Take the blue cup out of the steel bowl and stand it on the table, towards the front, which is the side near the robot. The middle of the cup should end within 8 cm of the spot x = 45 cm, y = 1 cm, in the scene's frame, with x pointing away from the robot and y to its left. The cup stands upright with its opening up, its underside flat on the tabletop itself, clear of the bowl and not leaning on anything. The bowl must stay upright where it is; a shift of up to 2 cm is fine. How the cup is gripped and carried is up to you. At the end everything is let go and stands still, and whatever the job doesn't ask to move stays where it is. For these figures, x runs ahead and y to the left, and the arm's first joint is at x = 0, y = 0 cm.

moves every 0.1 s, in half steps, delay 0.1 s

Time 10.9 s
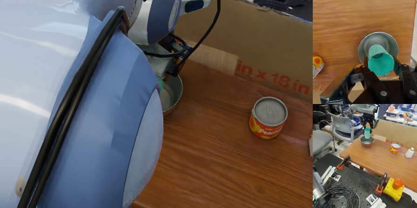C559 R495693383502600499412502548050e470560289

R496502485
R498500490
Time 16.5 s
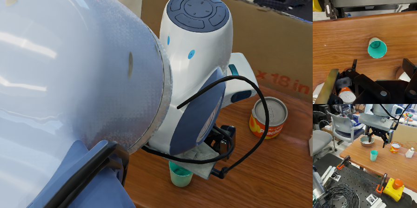C559 R509694345501600499412501548088e469550269

R491498496
R494496499
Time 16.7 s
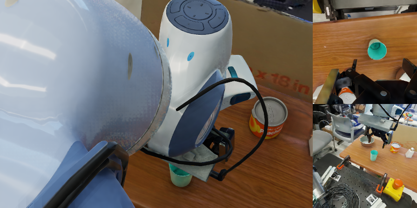C559 R509695345501600499413501549088e469550269

R497496501
R499494502
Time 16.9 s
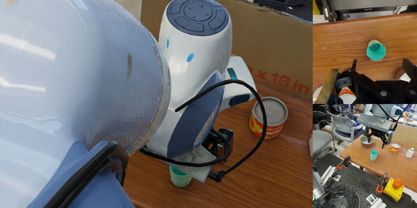C559 R508695345500600499413500549088e469550269

R500496500
hold
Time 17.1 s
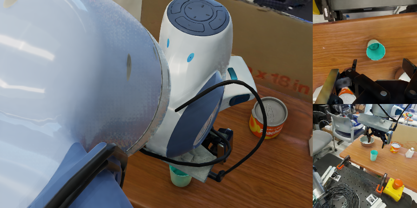C559 R508694345500600500413500549088e469550268

hold
hold
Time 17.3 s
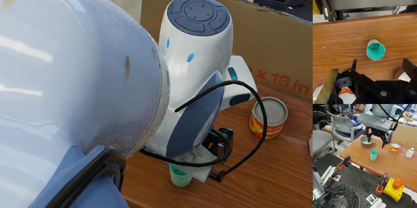C559 R508694345500600500413500549088e469550268

hold
hold
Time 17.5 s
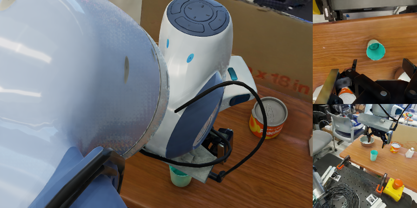C559 R508694345500600500413500549088e469550268

hold
hold
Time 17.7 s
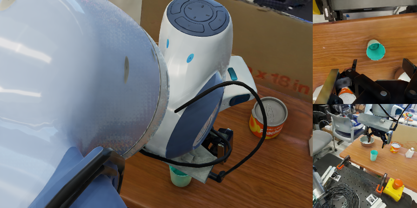C559 R508694345500600500413500549088e469550268

hold
hold
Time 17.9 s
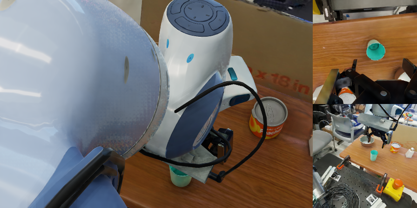C559 R508694345500600500413500549088e469550268

hold
hold
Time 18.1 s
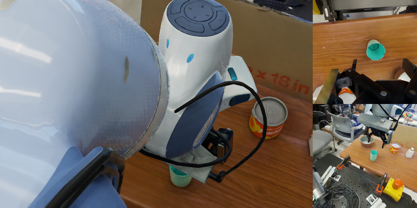C559 R508694345500600500413500549088e469550268

hold
hold
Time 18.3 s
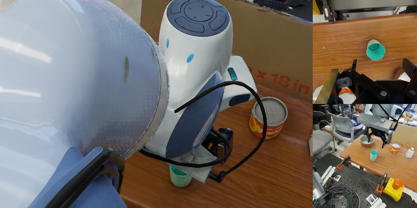C559 R508694345500600500413500549088e469550268

hold
hold
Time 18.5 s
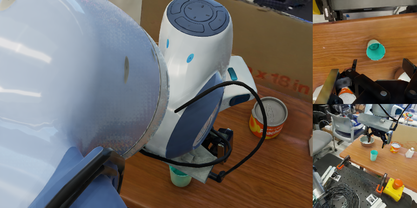C559 R508694345500600500413500549088e469550268

done
